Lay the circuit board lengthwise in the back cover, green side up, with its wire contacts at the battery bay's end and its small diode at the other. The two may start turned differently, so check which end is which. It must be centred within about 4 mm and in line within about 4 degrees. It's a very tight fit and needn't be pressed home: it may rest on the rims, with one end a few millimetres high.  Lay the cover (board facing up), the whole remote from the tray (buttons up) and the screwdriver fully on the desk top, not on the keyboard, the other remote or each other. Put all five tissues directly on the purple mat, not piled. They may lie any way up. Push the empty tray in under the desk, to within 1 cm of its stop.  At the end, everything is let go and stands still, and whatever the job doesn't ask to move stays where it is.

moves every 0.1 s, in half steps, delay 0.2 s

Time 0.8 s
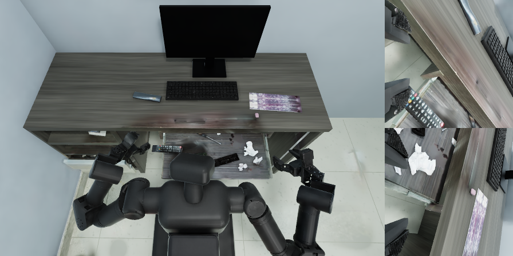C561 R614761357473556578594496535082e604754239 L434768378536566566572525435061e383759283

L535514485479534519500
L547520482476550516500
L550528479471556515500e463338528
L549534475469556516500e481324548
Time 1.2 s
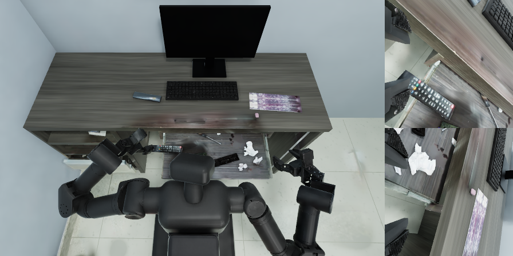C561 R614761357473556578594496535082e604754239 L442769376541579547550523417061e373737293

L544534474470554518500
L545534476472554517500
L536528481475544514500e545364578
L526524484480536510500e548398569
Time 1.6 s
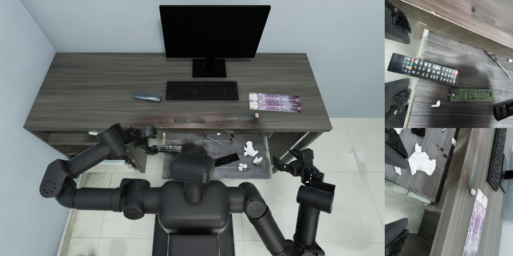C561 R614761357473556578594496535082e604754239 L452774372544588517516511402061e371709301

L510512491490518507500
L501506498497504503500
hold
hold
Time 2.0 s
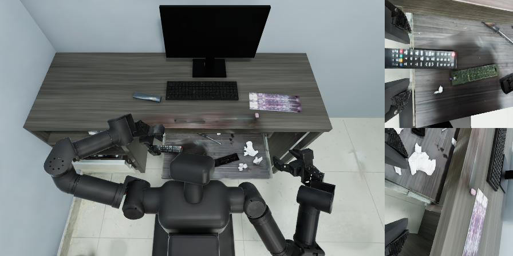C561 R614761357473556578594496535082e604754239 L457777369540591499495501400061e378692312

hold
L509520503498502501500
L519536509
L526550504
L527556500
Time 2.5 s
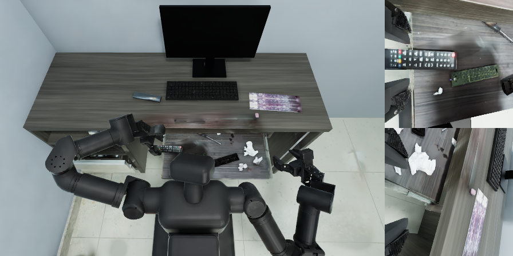C561 R614761357473556578594496535082e604754239 L458779370540592498495500400061e379691314

L522546495
L515532495
L510514497500502500466
L504504499500502500466
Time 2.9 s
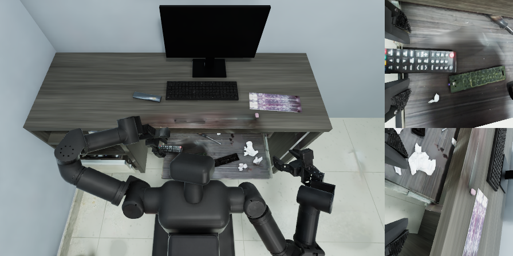C561 R614761357473556578594496535082e604754239 L462789371540592498495500400061e382691321

L502498501500502500472
L502498501500502500486
L502478501502500499486
L502458499502500499486
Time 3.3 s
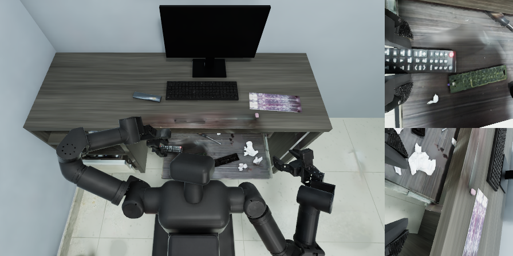C561 R614761357473556578594496535082e604754239 L463790370540592497494499400043e383690322

L502446501
L501446504
L501466504
L503484503
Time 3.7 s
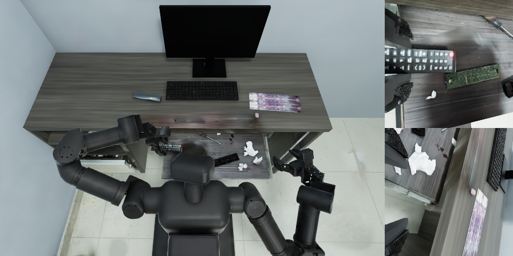C561 R614761357473556578594496535082e604754239 L463782370540592497494499400043e382689320

L502496499
hold
hold
hold
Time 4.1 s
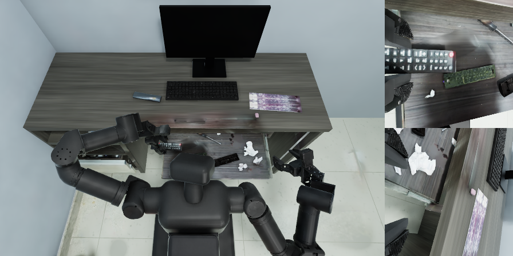C561 R614761357473556578594496535082e604754239 L463780370540592498494500400043e382687319

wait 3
L500470500
L500440500
L503402522
L501382537
L504402580
L505434611
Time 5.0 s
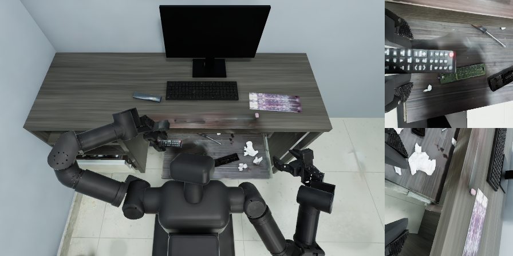C561 R614761357473556578594496535082e604754239 L463767371540592496494498400043e384683317

L504474629
L505496632
L502522610e549520579
L502536589e539532567
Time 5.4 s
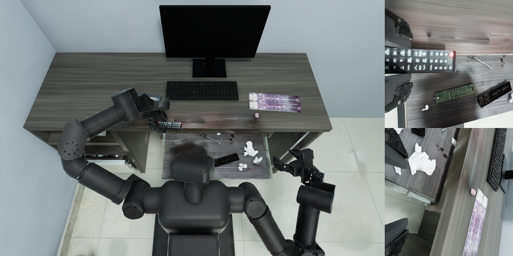C561 R614761357473556578594496535082e604754239 L464754393540591498494500400043e393677325

L503542545
L502538514
L501522502498500501515
L498510501500500500515
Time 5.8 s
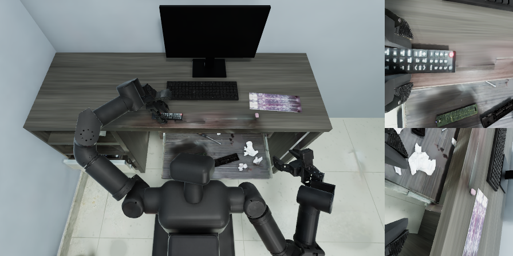C561 R614761357473556578594496535082e604754239 L465760407540592498494500400043e400681336

L498504501500500500513
L498504501500500500506
L496504501
L496504501
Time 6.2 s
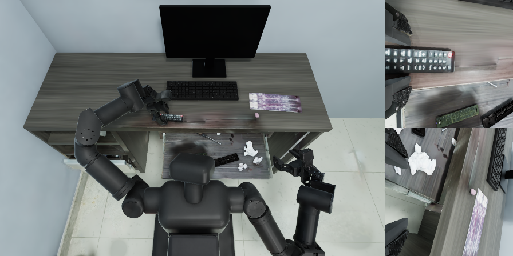C561 R614761357473556578594496535082e604754239 L465761407540591498494500400056e400682337

L498504501
hold
hold
hold
hold
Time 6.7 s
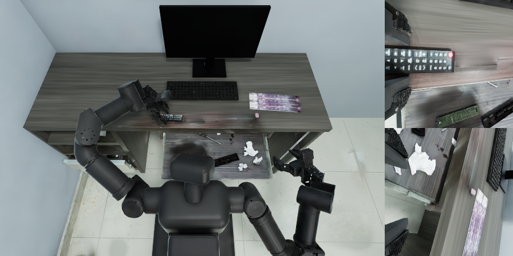C561 R614761357473556578594496535082e604754239 L465762407540591497494500400056e400681336

hold
L502468499
L503438497500498500500
L535426479507482496460
L567436459514466492460
L576468441514464490460
L572494440512466492468
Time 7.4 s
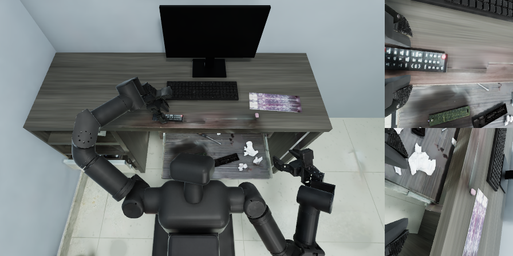C561 R614761357473556578594496535082e604754239 L468753405542591504505502400041e399678333

L564510443508470493480
L565510445508472493491
L562510450510470493500
L563512445510472493500e505496503
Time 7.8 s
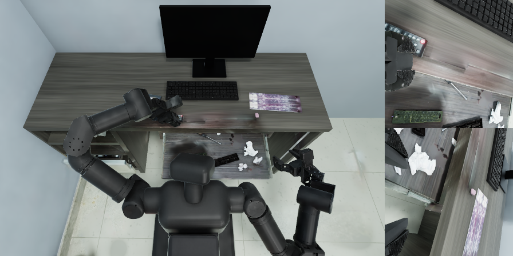C561 R614761357473556578594496535082e604754239 L482752395543587523530510405000e398674329

L572514440510470484500e500506506
L580520434510468478500
L579524430509468476500
L578526428509468476500
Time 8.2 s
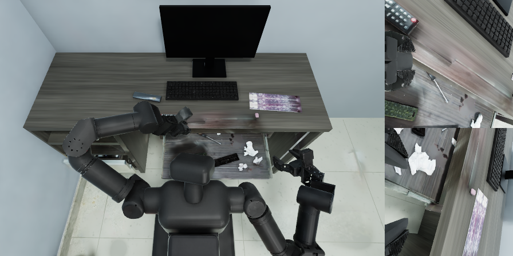C561 R614761357473556578594496535082e604754239 L498755385543578544557514419000e399675331

L573526432508470479500
L567528432506474479500
L558536443508476479500
L547546450508478479500
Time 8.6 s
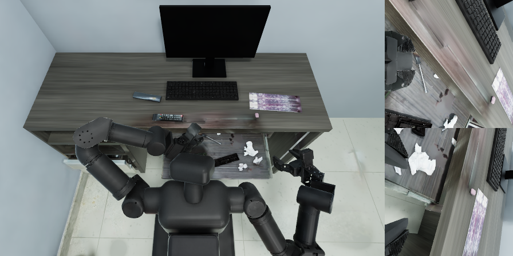C561 R614761357473556578594496535082e604754239 L512758374543566562577510436000e408680341

L530562462504480480500
L517570474502482480500
L504550484499490490500
L501528489
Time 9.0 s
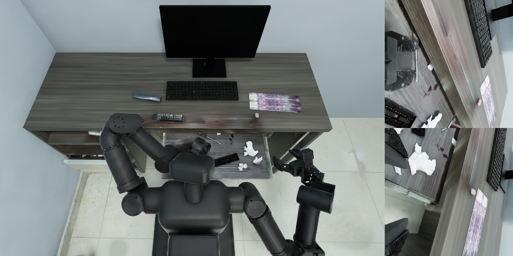C561 R614761357473556578594496535082e604754239 L519764369542555572586502449000e423689354

L499502498
hold
hold
hold
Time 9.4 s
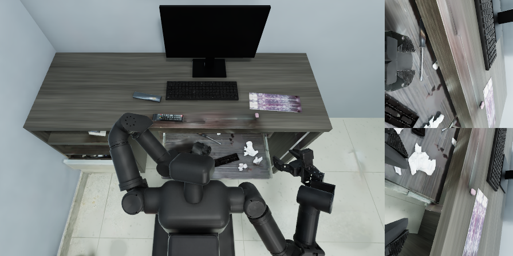C561 R614761357473556578594496535082e604754239 L519769367541555573587499451000e428697358

L512512517500504500500
L522524537500508500500
L523532549
L523536547
L525538542
L525538542
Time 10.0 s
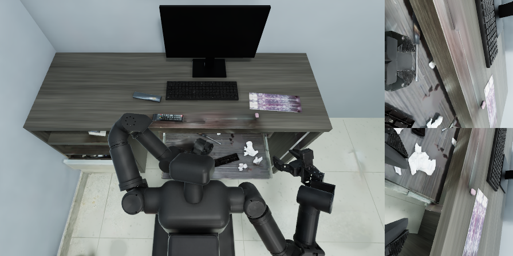C561 R614761357473556578594496535082e604754239 L523773375544554572585499448000e428698359

L525536542
L525536542e505542509
L525536541e502546508
L527532540
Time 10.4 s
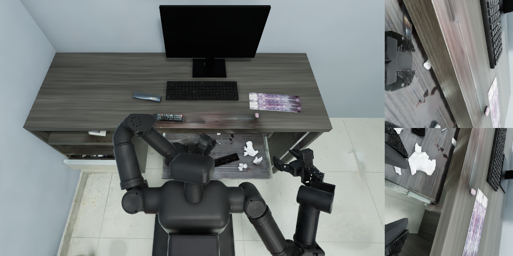C561 R614761357473556578594496535082e604754239 L528781383544554572585500448000e431702360

L522522531
L517516522
L503508495497500503500e487522500
L492504473493500504500e477520499
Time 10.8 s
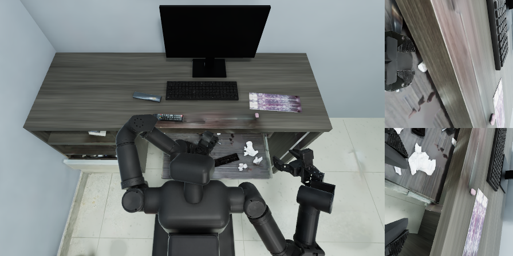C561 R614761357473556578594496535082e604754239 L532786391544555572586500448000e432709362

L487500464483500507500
L485500465478500511500
L492494480488502508500
L501490496
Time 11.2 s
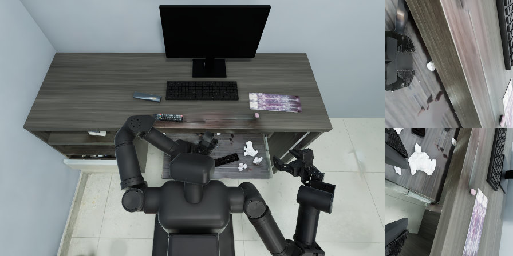C561 R614761357473556578594496535082e604754239 L530789385539565565586500448000e430710361

L502496501e496506499
Le496508499
hold
hold
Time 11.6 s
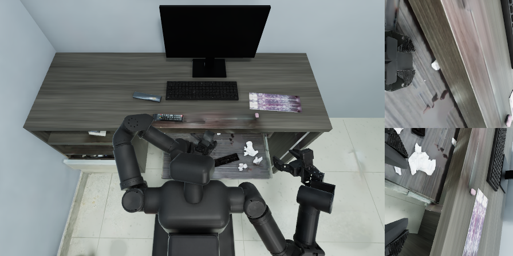C561 R614761357473556578594496535082e604754239 L529788384539566564585500448000e429708361

hold
R471506507498494501460 L502466499
R440512514498490499460 L500438500
R398518523497482497460 L494396502500502500500
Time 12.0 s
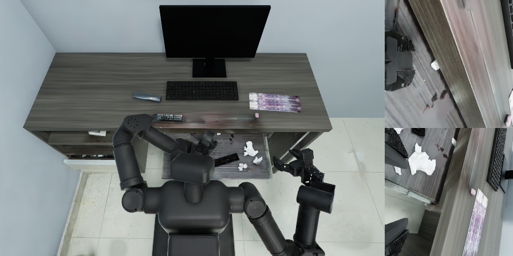C561 R613762357473557578593496536080e604754240 L529786384539566564585500448000e428705360

R377524527495476497465 L485374500501504504500
R366526528496474499482 L453376498502514512540
R368524528496474499491 L422398492498522520540e403416427
R366524528495474497500e552494568 L387434493496526526538e393440418
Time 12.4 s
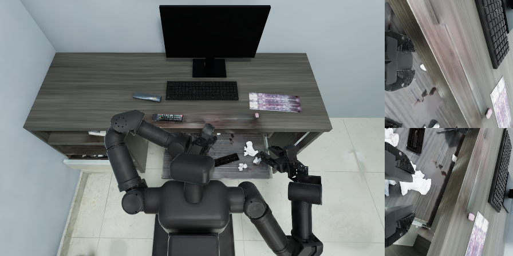C561 R591766362463559571588497548034e608756247 L525766383539569561582503443005e419693353

R367524530495474497500e561482582 L376458492497530530520
R370528527495476497500 L366478493497532532509
R370526527495476497500 L364484493495530533500
R372526526493474498500e564436612 L362486494495530533500
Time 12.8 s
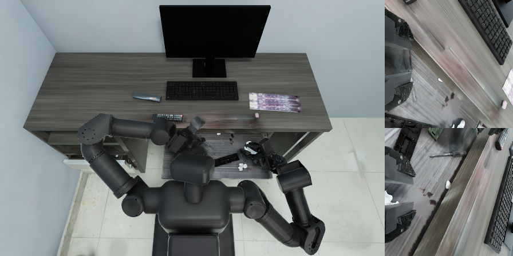C561 R567770367454562564580497561031e617754260 L505758380537578551568515428042e403683340

R378526527493476498500e566400614 L365484491495530533500
R387530520493478498500 L370482492497530530500
R395530518493480498500 L376482492497530530500
R412526514493484498500 L400486495496524522500e465518460
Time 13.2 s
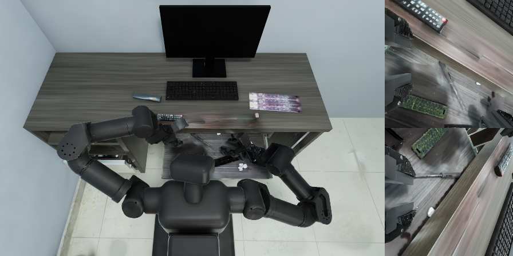C561 R539775374444565552567498574031e628733286 L474756376526589537540525412044e390683327

R435530514493488496500 L427492495496520514500e466520462
R464524507495492497500e464376580 L440494495497516509500
R487518498e486478529 L447494497496514507500
R499504498 L451496496496514507500
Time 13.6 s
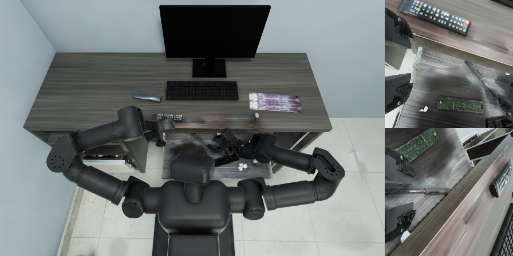C561 R524779377440566545559499580031e629700305 L457754375520593530523525406044e383688320

L450498494496514507500
L446500494496516507500e472522450
L442500495494516508500e472526448
L433498491493518511500
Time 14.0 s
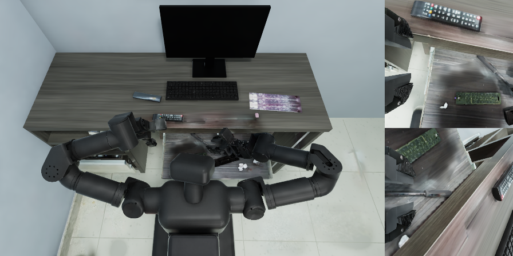C561 R524779376440567544559500580031e628698308 L449753374519595525512523403044e378693314

L426498491493520511500
L409498490491526513500
L394498488488530514500
L397498490490526514500
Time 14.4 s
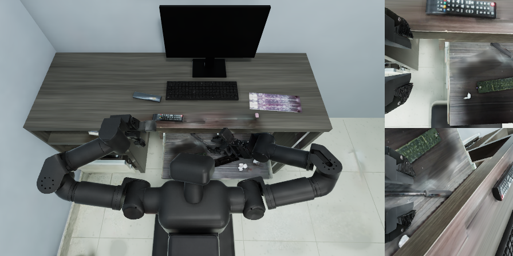C561 R524779376440567544559500580031e628698308 L435752372515597517495518402044e373702304

L408498493491524511500
L434500497494518508500
L466500498495508504500
L471502494499508502500
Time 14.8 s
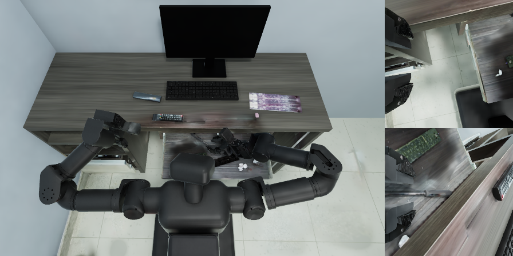C561 R524779376440567544559500580031e628698308 L415751370507599508473509404044e370714296

L479500492495504504500
L465500490492508507500
L455500489490512509500
L433498487487518512500e502452479
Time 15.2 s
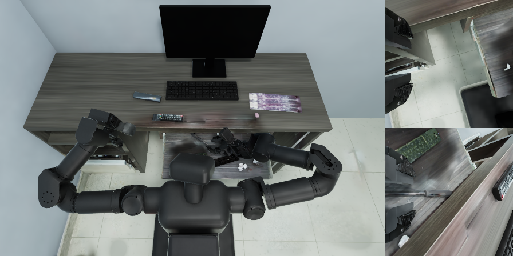C561 R524779376440567544559500580031e628698308 L411750370507599508469509405044e369715294

L416496486486524515500e503438476
L430496490488522514500e505444484
L450496494491516511500e504454493
L472498498494510508500e504468501
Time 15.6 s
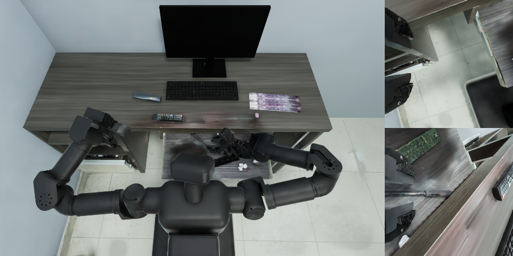C561 R524779376440567544559500580031e628698308 L402750368503600503462504408044e369711291

L491500499495504504500
hold
hold
hold
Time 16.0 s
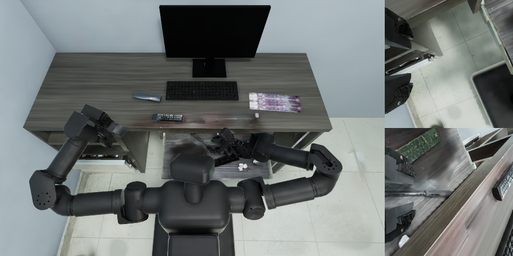C561 R524779376440567544559500580031e628698308 L399750368499600500457500410044e370707290

hold
R495506504492500488500
R490512507482500476500
R477524522486498475500
R469542528489498478500
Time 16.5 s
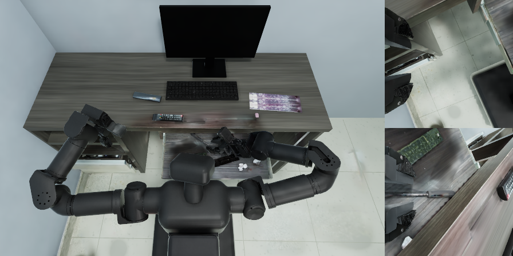C561 R523781376446574539560502580031e622691315 L399750368499600500457499410044e370707290

R471546521492498488500
R476534518
R490518509500500500469
R497506503500500500469
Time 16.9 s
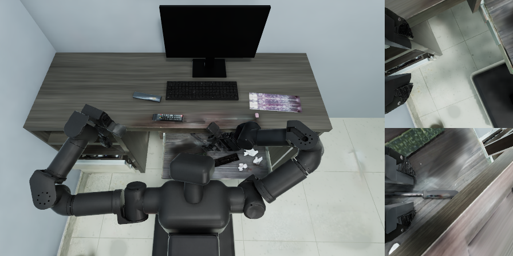C561 R519787380453581535559500581031e609681329 L399750368499600500457499410044e370707290

R499500502502500499478
R498500501502500499495
hold
hold
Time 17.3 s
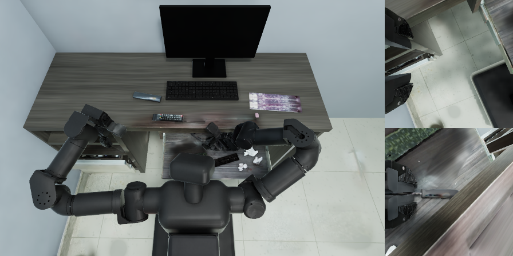C561 R518789381453581535560500580005e608682331 L399750368499600500457499410044e370707290

R497482478
R499466454
R500456444e534496452
R500456444e534498452
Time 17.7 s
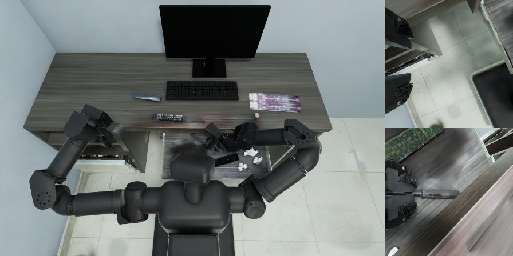C561 R518787378453581535560500580005e609681330 L399750368499600500457499410044e370707290

R496470468
R498486492
hold
hold
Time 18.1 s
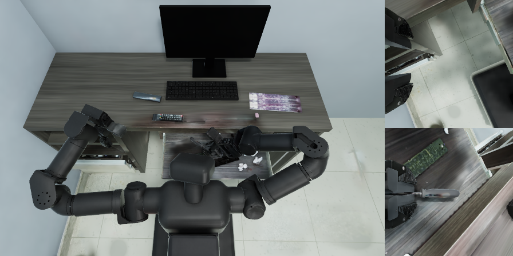C561 R518781369453581535559500581005e613680323 L399750368499600500457499410044e370707290

hold
R501470502500496500496
R500440500500490500496
R499398509502484499496
R500376513502480499496
R490376549506476500496
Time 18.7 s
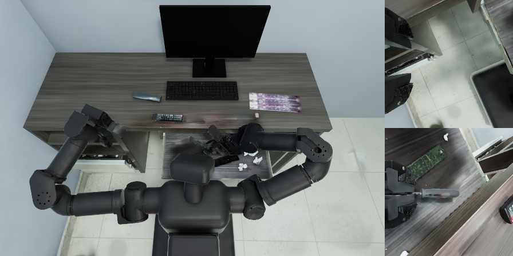C561 R518773368451582530555502584005e613677319 L399750368499600500457499410044e370707290

R481390575506472498496
R473438604504474499496
R465478624502478501496e443500586
R463510626499480502496e439520600
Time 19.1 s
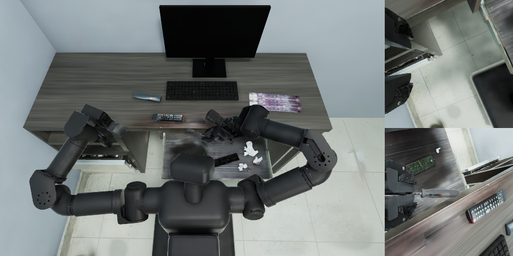C561 R514750380446582521535499594005e606669319 L399750368499600500457499410044e370707290

R459514625499480502496
R461516627499480502496
R462516629501482502496
R471528609501486502496
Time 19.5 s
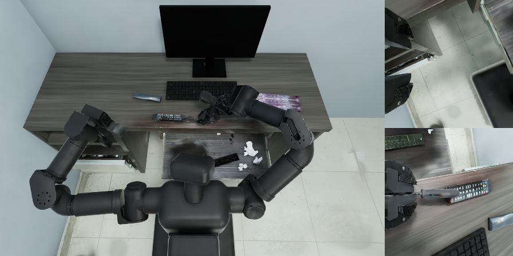C561 R506752405443581511519500598005e593672336 L399750368499600500457499410044e370707290

R476540585501488502496e446558564
R491542547e477546541
R495536516
R496518501500500500515
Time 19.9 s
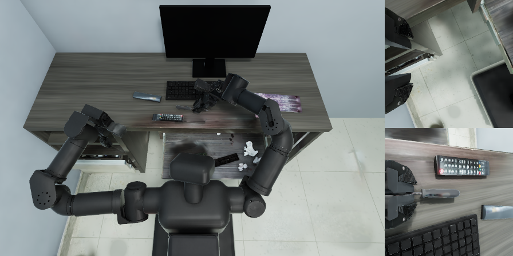C561 R502758421442581507511500599005e582679347 L399750368499600500457499410044e370707290

R498508499500500500515
R499502498500500500513
R499502498500500500506
hold
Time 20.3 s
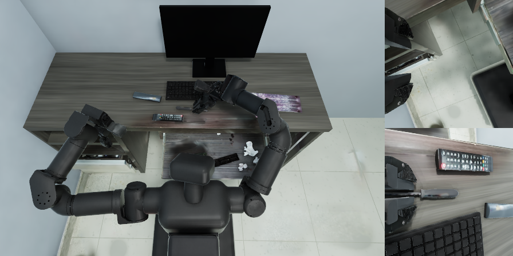C561 R502761422441581507511500599015e582682349 L399750368499600500457499410044e370707290

hold
hold
R504476493499498498540
R508450485501498496540
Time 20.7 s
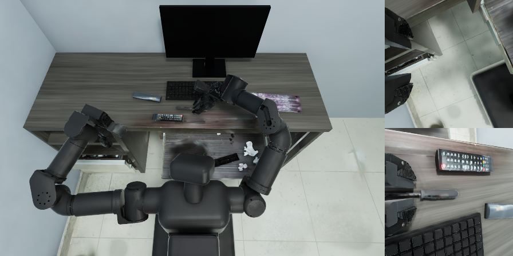C561 R502761422441581507511500599019e582680348 L399750368499600500457499410044e370707290

R533460444503492489535
R556488403502488480517
R570510380501486475507
R568510379503484474500
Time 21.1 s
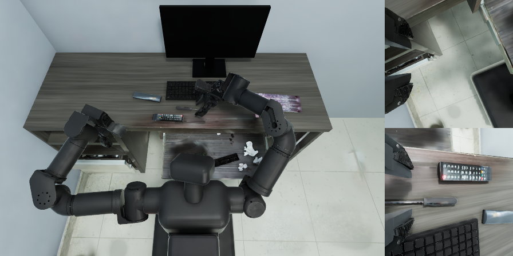C561 R508755411447585505507498600060e587675342 L399750368499600500457499410044e370707290

R568508379503484476500e559476432
R568508379503484476500e557484433
R563506378503484476500
R565506378503484474500
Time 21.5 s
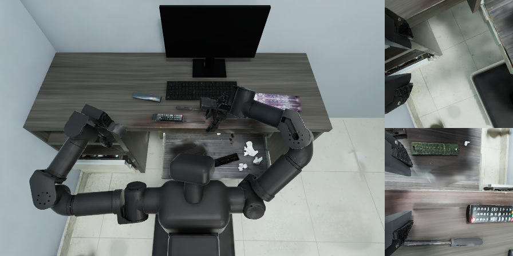C561 R522757388463593502496496600062e598668328 L399750368499600500457499410044e370707290

R570510380503484474500
R569512383503484474500
R562540393501482470500
R555568406503480468500e502498493
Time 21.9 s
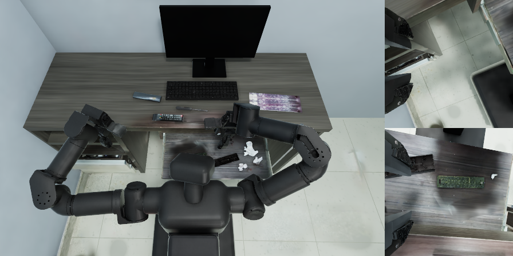C561 R534758367477597501486496599062e605666317 L399750368499600500457499410044e370707290

R538588440500482473500e479500536
R517592468497484478500
R508558485496492487500
R505522488496498495500
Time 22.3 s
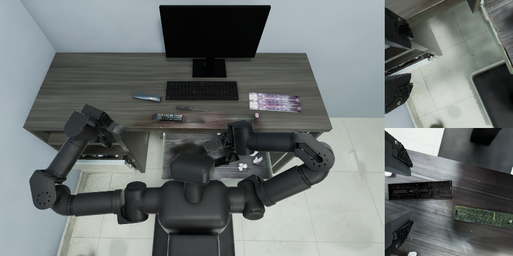C561 R543774352498600501472498596062e604665316 L399750368499600500457499410044e370707290

hold
hold
hold
R506534505
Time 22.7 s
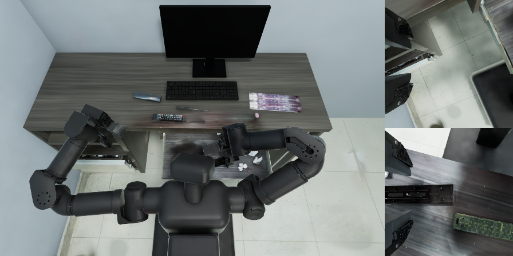C561 R543776351500600500471500596062e600665321 L399750368499600500457499410044e370707290

R511568509500498500500
R512574498
R506562492
R501534496498500499467
R501512498498500501467
